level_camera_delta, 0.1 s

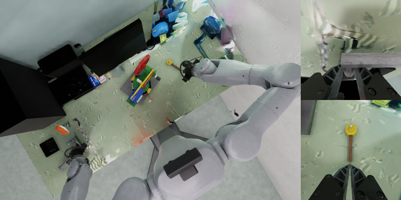R 203 1114 225, -28 94 20, 57 0 82, 0. L -440 1114 -217, -41 84 36, -67 0 -74, 22. Camera 1154, 0 100 4, 100 0 0

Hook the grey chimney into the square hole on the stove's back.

R500500500 L514477525507493488478
